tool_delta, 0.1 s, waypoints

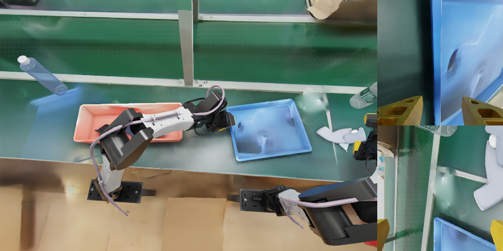R 581 616 202, 24 60 76, 10 76 -64, 93. L 151 750 277, 68 73 5, 73 -68 10, 34. Camera 800, -2 94 34, 100 2 0

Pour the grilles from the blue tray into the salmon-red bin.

R499500500499500499501 L503509449499505504518
